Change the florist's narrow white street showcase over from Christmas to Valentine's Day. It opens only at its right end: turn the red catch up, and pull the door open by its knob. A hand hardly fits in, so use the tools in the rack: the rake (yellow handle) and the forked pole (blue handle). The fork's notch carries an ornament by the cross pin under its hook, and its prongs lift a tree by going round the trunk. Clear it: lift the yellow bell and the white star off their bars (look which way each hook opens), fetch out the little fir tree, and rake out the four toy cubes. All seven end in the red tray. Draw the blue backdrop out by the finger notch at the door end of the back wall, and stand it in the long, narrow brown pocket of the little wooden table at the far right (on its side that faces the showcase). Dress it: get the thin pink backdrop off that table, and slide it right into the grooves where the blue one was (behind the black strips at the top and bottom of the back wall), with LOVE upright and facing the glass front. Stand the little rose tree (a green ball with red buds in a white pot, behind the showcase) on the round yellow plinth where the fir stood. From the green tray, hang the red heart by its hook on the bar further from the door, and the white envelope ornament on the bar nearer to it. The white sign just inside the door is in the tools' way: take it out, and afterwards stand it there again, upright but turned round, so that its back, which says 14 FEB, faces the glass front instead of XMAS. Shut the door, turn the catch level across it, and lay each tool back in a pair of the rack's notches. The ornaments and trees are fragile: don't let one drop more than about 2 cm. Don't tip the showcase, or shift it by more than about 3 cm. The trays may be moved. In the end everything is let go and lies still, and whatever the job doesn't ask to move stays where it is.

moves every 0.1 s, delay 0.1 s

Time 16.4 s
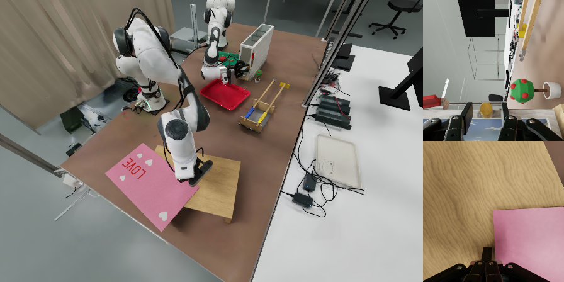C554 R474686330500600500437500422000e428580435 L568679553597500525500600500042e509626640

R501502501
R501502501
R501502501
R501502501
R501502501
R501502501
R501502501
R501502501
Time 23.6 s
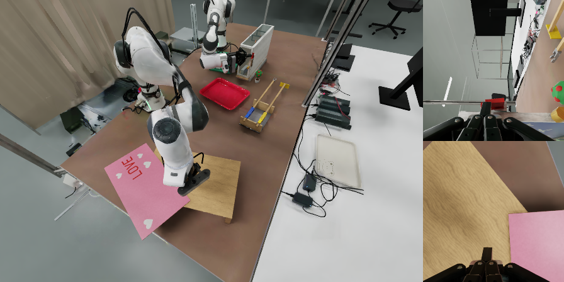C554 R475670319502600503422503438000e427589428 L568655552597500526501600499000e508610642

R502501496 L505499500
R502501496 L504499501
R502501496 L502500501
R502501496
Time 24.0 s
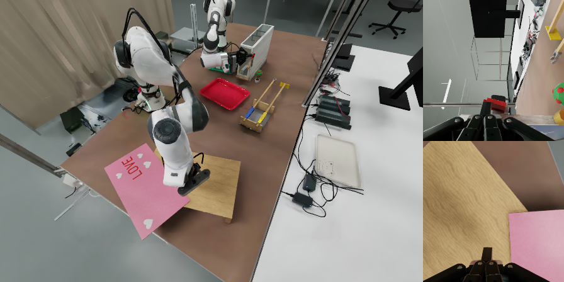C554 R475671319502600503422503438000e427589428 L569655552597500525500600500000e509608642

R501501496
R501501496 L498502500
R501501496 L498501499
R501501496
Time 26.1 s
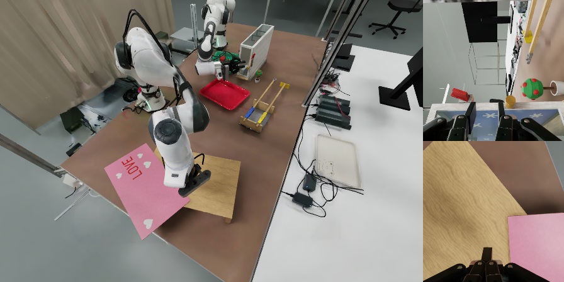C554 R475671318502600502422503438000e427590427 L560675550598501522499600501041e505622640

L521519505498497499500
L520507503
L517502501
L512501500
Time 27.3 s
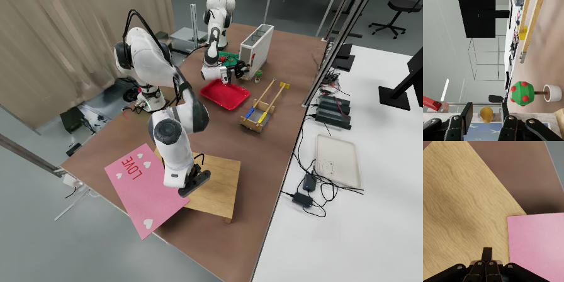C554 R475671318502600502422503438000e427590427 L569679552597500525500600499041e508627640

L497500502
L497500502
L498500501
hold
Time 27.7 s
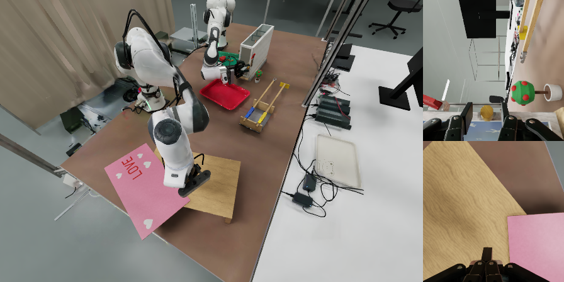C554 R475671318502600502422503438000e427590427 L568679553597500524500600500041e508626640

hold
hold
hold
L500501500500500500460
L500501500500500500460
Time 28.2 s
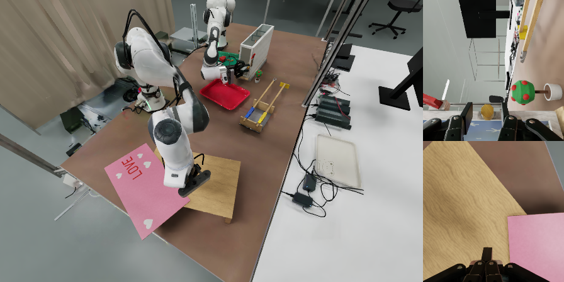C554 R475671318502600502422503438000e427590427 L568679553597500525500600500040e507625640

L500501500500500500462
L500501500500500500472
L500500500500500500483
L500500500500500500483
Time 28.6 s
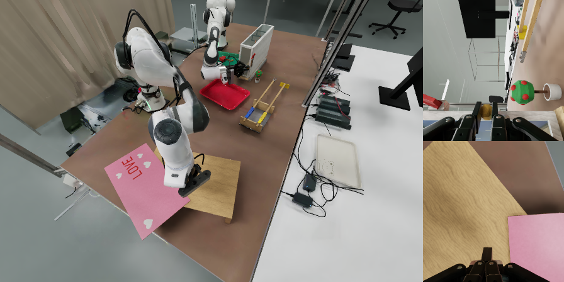C554 R475671318502600502422503438000e427590427 L568679553597500524500600500017e507625640

L500500500500500500483
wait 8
L491500492500508500490
L482500485501515499490
R507501519503502500500 L471500480501523499490
R514502538506504500500 L463500477501529499490
R523503564509508501514 L458500480501532500490
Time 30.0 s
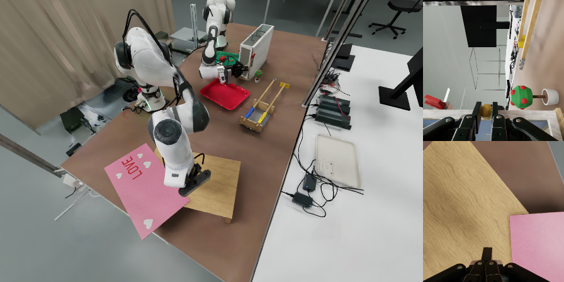C554 R476671321503600505421505439000e428588429 L562679549599499511501600499017e506617641

R529503583511511502506 L456500484501533501490
R532503596512512502507 L456500490502533501490
R531503602512513502500 L455500495502533501490
R527504602512514502507 L454500500502534501490
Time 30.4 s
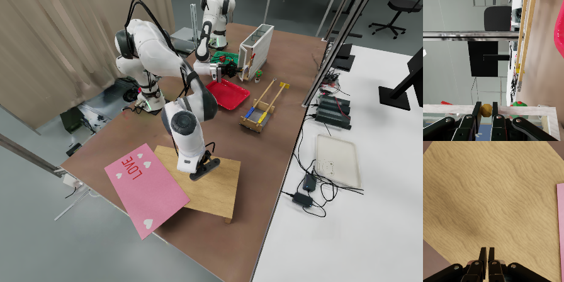C554 R486673342503599515416511447008e429581436 L552679545599498486502600499017e503604644

R525504600511514502500 L453500505502534501490
R524505598510515502506 L453500511502534502490
R524506595509515501500 L453500516502534502490
R525506593508515501507 L455500523503533501490
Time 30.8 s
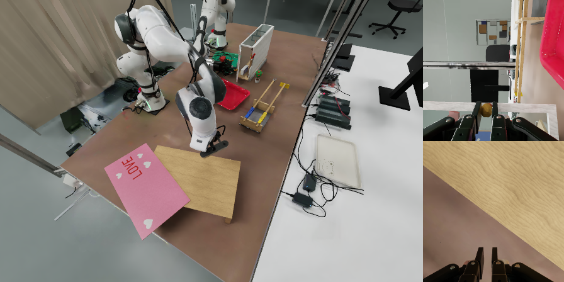C554 R496674377503595531409516461016e429569448 L540679546589497454502600498017e502588651

R525506592508515501500 L457500528503533501490
R525506591508516501507 L462500533502532501490
R526506590508516501500 L466500537502532501490
R526506588507516501506 L472500540502532501490
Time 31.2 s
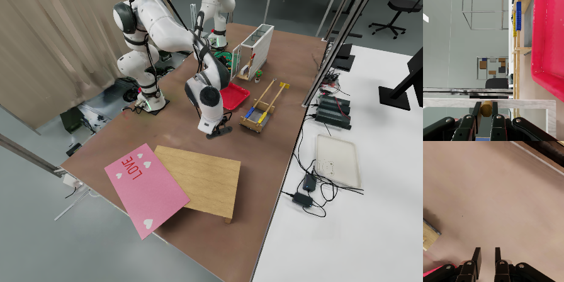C554 R505676406506591542405518475024e427562458 L530679554571498429501600498017e503577658

R526506587507516501500 L477500542502531500490
R527505587507516502507 L483500542503529500490
R527505586507516502500 L488500541503527500490
R527505585507516502506 L491499530502519500490
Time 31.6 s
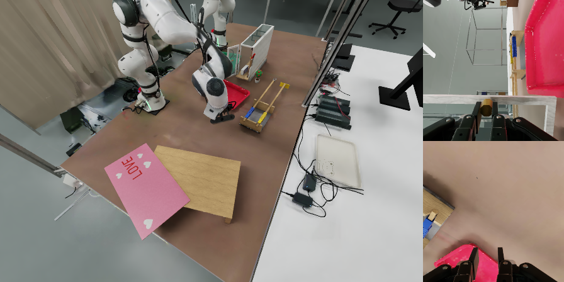C554 R514678436511585551402518490031e425558466 L525679564547498412501600498017e505569665

R528505585506516502500 L494499519502511500490
R528505584506516502500 L495499509501505500490
R528505584506516502500 L495499501500503500490
R529505583507516502500 L494499498500503500528
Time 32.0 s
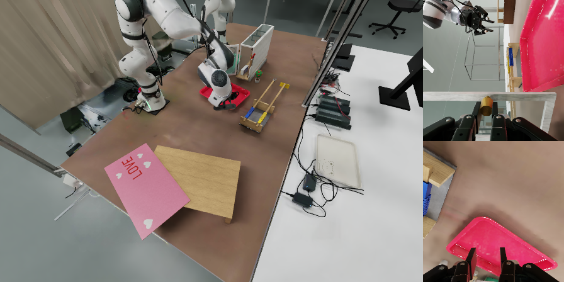C554 R521679462515581557401517503034e425556472 L525679570540500408500600500017e506565668

R529505583507516502500 L494499497500503500528
R530505582507516503500 L494499496500502500527
R530505582507517503500 L496498496500501499518
R531505582506517503500 L498497495499501499508
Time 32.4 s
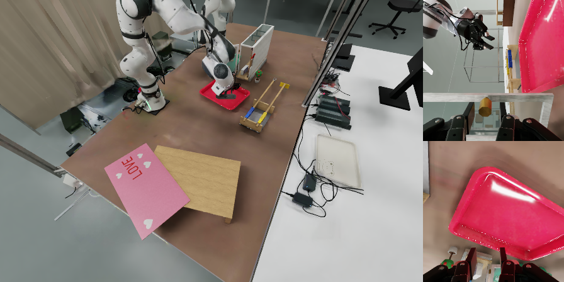C554 R529680491522575563402513518034e426555479 L524680570538500408500600500041e506565669

R532506582506517503500 L499497495
R533507582507516503500 L496498506
R535509582507516503500 L493498517
R536511582508516504500 L490499524
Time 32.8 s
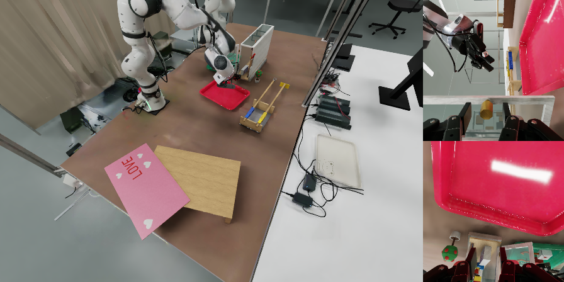C554 R536679523530569566406508534034e428556486 L523680570537500407500600500045e506565669

R540512583508517504500 L491498529
R542516573507515503500 L494496527
R542521563505513503500 L496495524498497500500
R540527543503509502500 L499494519498497500500
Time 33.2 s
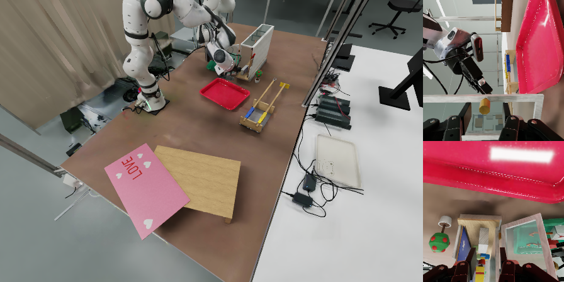C554 R542680549536564567411502546034e435559491 L519681576535501406500600501045e504564670

R538531527501507502500 L500494516498497500500
R534529514500505501500 L502494512498497500500
R530526507499504500500 L503494510498497500500
R526521504499504500500 L503495508498497500500
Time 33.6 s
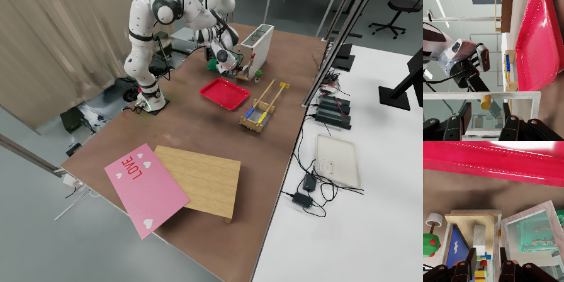C554 R547685557537564568412500548034e442564494 L518680578535501406500600501045e504563671

R522517503498503499500 L503495507498497500500
R519513501498503499500 L503496507498497499500
R516511500498502499500 L502496507498497499500
R514510498498502499500 L501497506
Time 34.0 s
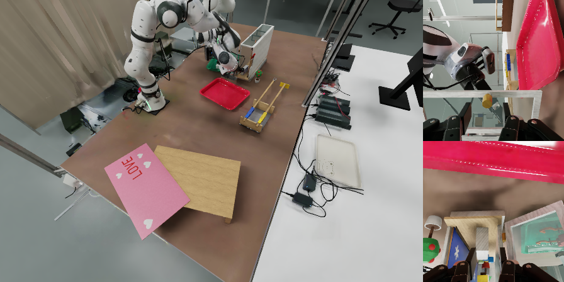C554 R549688559537563568413499549034e445567494 L519680579536500407500600500045e504563672

R513509497497502499500 L501498504
R513509497497502499500
R512509497497502499500
R510509498
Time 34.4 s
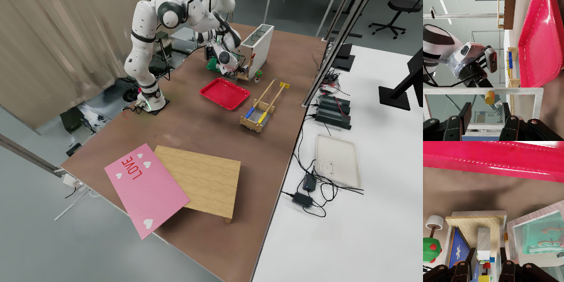C554 R551689559538564567413500550034e446568494 L519679580538499407500600499045e504563672

R507507498
R505505498
R503502497
R501499498
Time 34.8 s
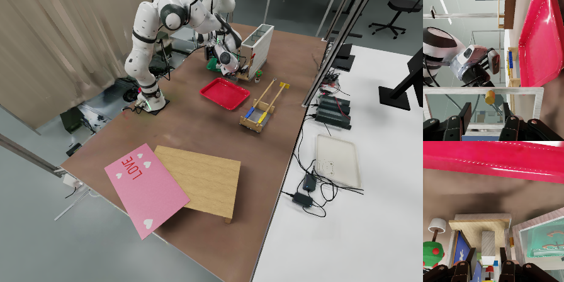C554 R553691559539565566414500551034e448570495 L519679580538499407500600499045e504563672

R500498499
R499497500
R498498500
R498498500
R498498499
R498498499
R498498499
R498498500
R498498500
R501503506500502500500 L507490502502492505500
R505507512500503500500 L515480505503485510500
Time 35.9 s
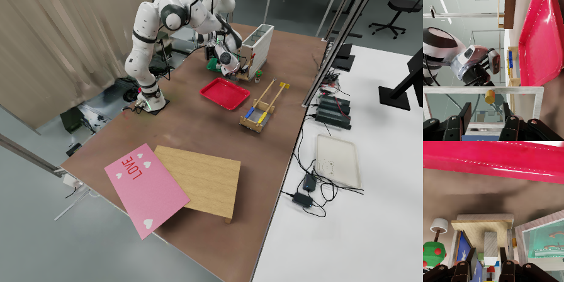C554 R553691559539564566414501551034e448570496 L520679581539499408500600499045e504561674

R508512517500504500500 L527463509505474518511
R512516520500505500500 L534449512505467524511
R515518520500504500500 L539439514505463528515
R517520519500504500500 L540434515504463531507
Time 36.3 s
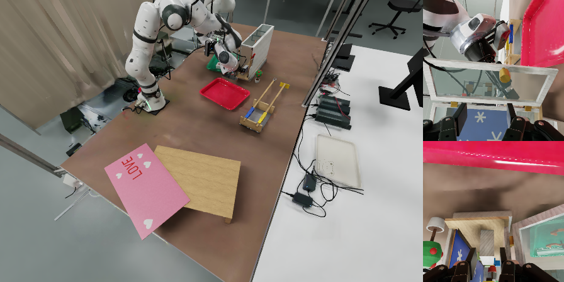C554 R554692563542564564416501554034e449571497 L528671584562510422484599500056e507555683

R519519516 L542436517503463533512
R519517515500502501500 L543440517502464534507
R520515519 L545446517502465535512
R518515522 L547450516501466536507
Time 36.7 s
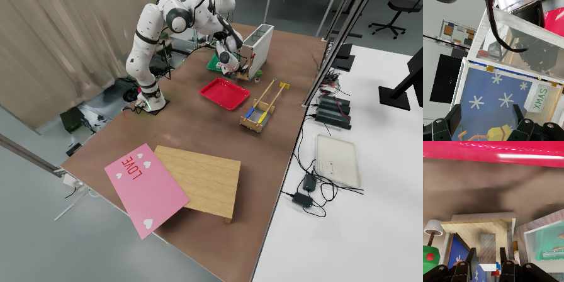C554 R557695565544565562417501556034e452575500 L542652591581534453456589489070e512547706

R513513520 L550455514500467537512
R509512515 L552457512499467538507
R506509514 L555461509497468538509
R506508513 L558464507496468538500
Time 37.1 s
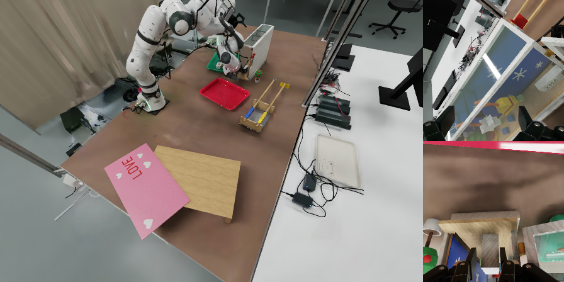C554 R559697568544565562417502556034e454577501 L558637598575564483434568468084e516545719

R505507512501500501466 L562468507496468538500
R505507512501500501466 L565471508496468537500
R505507511501500501468 L567475507496469537500
R504506508501500501476 L568478504496469536500
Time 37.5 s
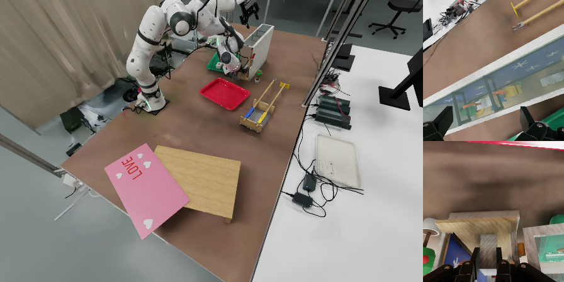C554 R560697569544565562417502556024e455578501 L579625606542591500429533438087e520545720

R497502500501500501476 L561484499496473531500
R490499492501500501476 L555488495497477526500
R480498478 L542493491499483519500
R470497464 L532496490500487515500
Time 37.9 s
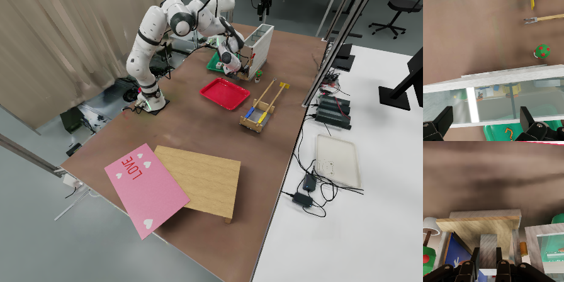C554 R560697569544564562417502556024e454578501 L594621610515599501439509421087e524546714

R458493446 L524497489501491510500
R450489431 L520497490501493508500
R444482417500498500490 L517497492501494505500
R442474411501496500490 L515497494501495504500
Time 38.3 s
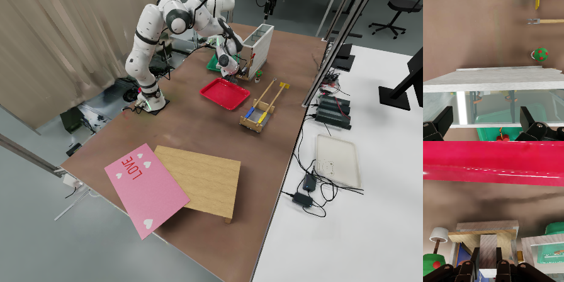C554 R553697555543565562418500557024e450572495 L600620609503600500447501415087e528547707

R450468414501483499490 L512498494501497503500
R460470437501482499490 L509499495
R465472440501474500490 L508500495
R470476445501465501490 L508501495
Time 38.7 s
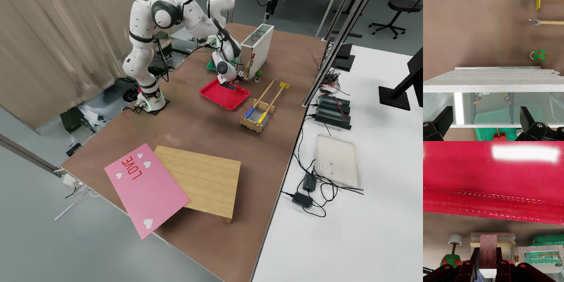C554 R545691534534564569409503542024e443566485 L601619609501600500448500415087e529548705

R473479442501456502490 L507501496
R481481436501453502490 L507501496
R487485434501452503490 L505501497
R490492436501450503490 L502500497
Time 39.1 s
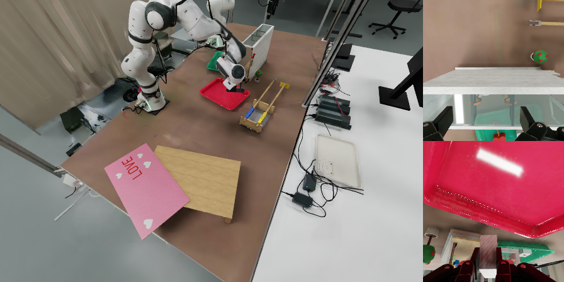C554 R539685519502566575400502501024e444567479 L603619609500600500449500414087e529548704

R492497439502448502490
R491501440503447502490 L498499500
R491504439503447502490 L498499501
R489505438503447502490 L498499502
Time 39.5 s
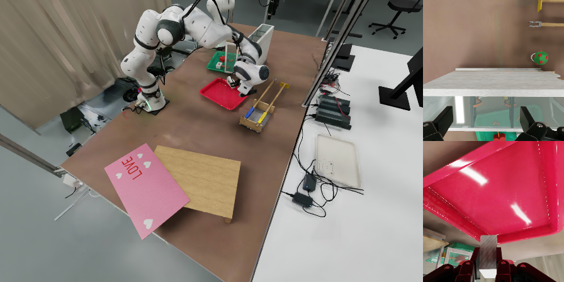C554 R534683503463566565413499451024e455581472 L603619608500600501449501414087e530549702

R490505438503447501490 L499499502
R493503439503447499490 L499499502
R497499439503448497490 L498499502
R495497441503448497490 L498499501
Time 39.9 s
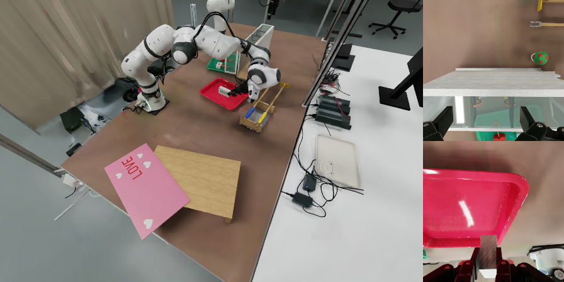C554 R527689487431563536452498412024e466601473 L603619608500600501449501414087e530549702

R487498443503448499490 L498499501
R476503445503447501490 L498500502
R468507446502447503490 L499500502
R459510444502446504490 L499500502
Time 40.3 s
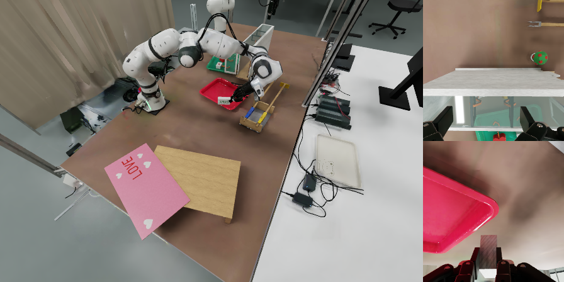C554 R527694471426567491510498401024e469605481 L603619608500600501449501414087e530549702

R450508442501446505490
R442510444502451505490 L499501501
R434515447502456506490 L499502501
R433524461502470508490 L499502501
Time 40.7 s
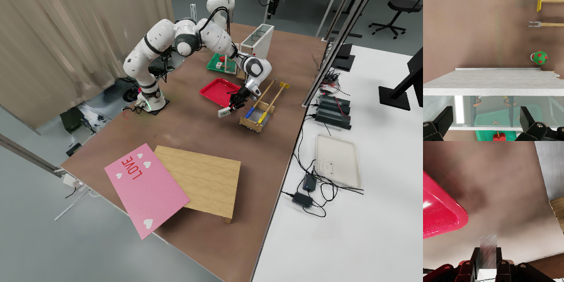C554 R525702457442567455557495418024e465594484 L603619608500600501449501414087e530549702

R439531473502482508490
R456523481502491506490
R473511485502495504490
R480505489503498503490
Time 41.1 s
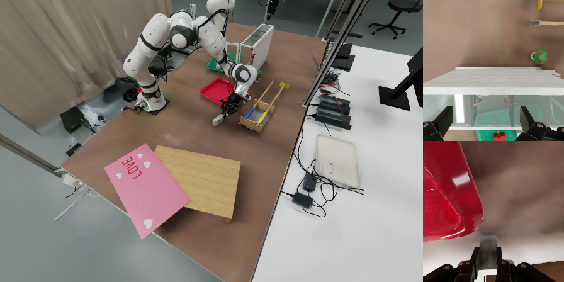C554 R514710453446564446569497428024e462587483 L603619608499600501449501414087e530548703

R480505489503499503490
R481505489503499503490
R481505489503499503490
R481505489503499503520
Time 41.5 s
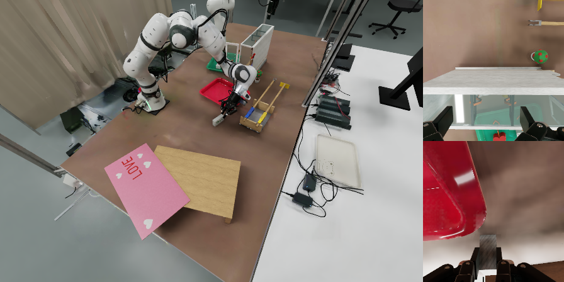C554 R514710453446564446569497428024e461587484 L603619608499600501449501414087e530548703

R481505489503499503520
R481505489503499503520
R482502489503500503513
R487497490
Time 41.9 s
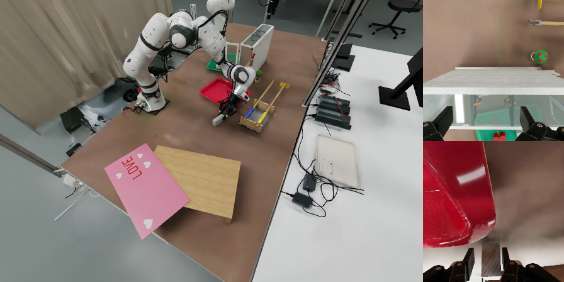C554 R512712452446564446570499428042e461587483 L603619608499600501449501414087e530548703

R493494493
R497492497
R499492501
R500494503
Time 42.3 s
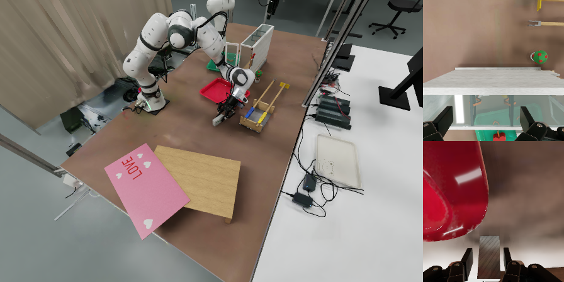C554 R510712449444564447570501428044e460586481 L603619608500600501449500414087e530548703

R500498504
R500501504
R500502504
R500502503
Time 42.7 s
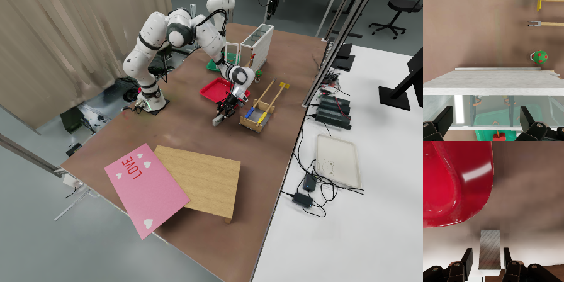C554 R509711450445564447570501429044e460584482 L603619608500600501449500414087e530548703

R501502502
R501502501
R501502501
R506494505
R511487510
R516477514
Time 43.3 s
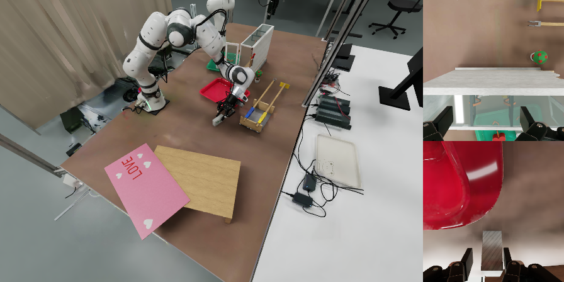C554 R510711450445565447570501429044e460584482 L603619608500600501449500414087e530548703

R518469517
R516467515
R514469513
R509476508
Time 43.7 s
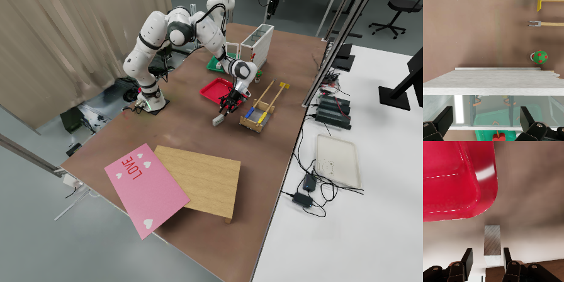C554 R515704455446565447570500429044e459584484 L603619608500600501449500414087e530548703

R506481505
R504486503
R503488502
R501490502
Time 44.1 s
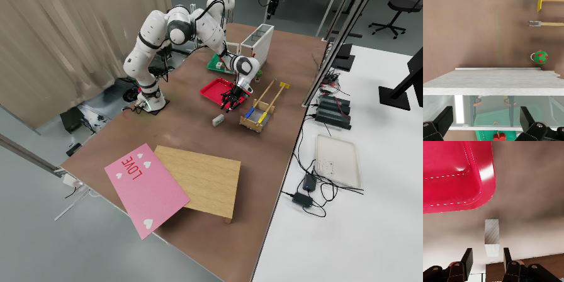C554 R517700457446565447570500429044e459583485 L603619608500600501449501414087e530548703

R500492501
R499493501
R499493500
R499493500
